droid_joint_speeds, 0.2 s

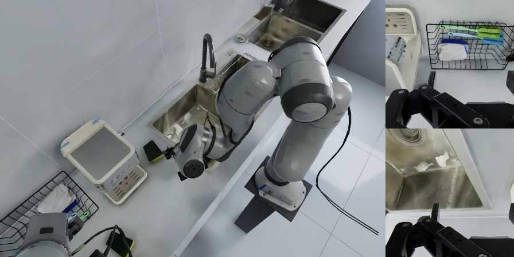R joints 11 4 23 -152 -86 140 135, 417 -144 258, 58 -36 -73, 42 90 -11, 87. L joints 2 -63 9 -160 6 125 7, 349 368 564, 47 2 -88, -1 100 1, 88. Camera 36 207 1236, 33 -40 -85, -77 -64 0

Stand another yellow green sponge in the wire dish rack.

[0.22, 0.36, 0.16, 0.38, -0.20, -0.04, 0.30, 0.00, 0.00, 0.00, 0.00, 0.00, 0.00, 0.00, 0.00, 0.00]
